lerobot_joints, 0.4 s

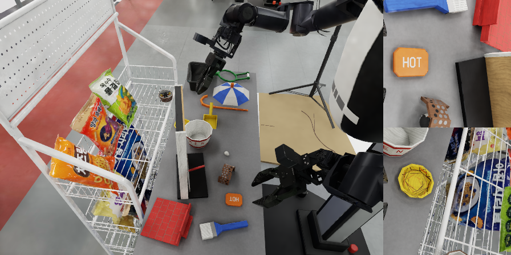R joints -30 -50 19 -98 -79 73 -8, 514 -244 136, 44 41 -80, 36 -90 -26, 24. L joints 37 23 -11 -145 44 50 45, 288 174 54, 64 1 -77, 2 -100 0, 63. Camera 433 588 763, 9 -69 -71, -99 -13 -1
{"right_j1.pos": -30.0, "right_j2.pos": -49.5, "right_j3.pos": 18.6, "right_j4.pos": -98.4, "right_j5.pos": -78.6, "right_j6.pos": 72.6, "right_j7.pos": -7.6, "right_grip.pos": 25, "left_j1.pos": 36.9, "left_j2.pos": 23.1, "left_j3.pos": -10.6, "left_j4.pos": -144.5, "left_j5.pos": 43.9, "left_j6.pos": 49.8, "left_j7.pos": 45.2, "left_grip.pos": 67}

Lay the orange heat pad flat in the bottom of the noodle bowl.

{"right_j1.pos": -31.0, "right_j2.pos": -50.4, "right_j3.pos": 19.7, "right_j4.pos": -97.2, "right_j5.pos": -80.4, "right_j6.pos": 72.8, "right_j7.pos": -9.7, "right_grip.pos": 26, "left_j1.pos": 37.0, "left_j2.pos": 23.2, "left_j3.pos": -10.6, "left_j4.pos": -144.5, "left_j5.pos": 44.0, "left_j6.pos": 49.7, "left_j7.pos": 45.2, "left_grip.pos": 67}
